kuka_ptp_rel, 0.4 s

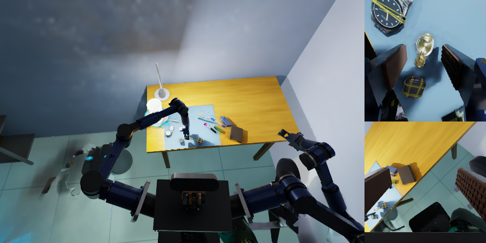R joints 50 -55 -152 -82 -102 -107, 318 -513 339, 54 0 -84, -56 -74 -36, 75. L joints 1 93 -35 76 -72 43, 471 18 40, -1 -8 -100, 100 -4 -1, 43. Camera -151 23 1332, 50 3 -87, 2 -100 -2

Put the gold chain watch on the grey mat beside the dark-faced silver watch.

L: PTP_REL {A1 1.62, A2 1.16, A3 1.38, A4 0.82, A5 1.19, A6 0.50}
L: GRIP(43.9)
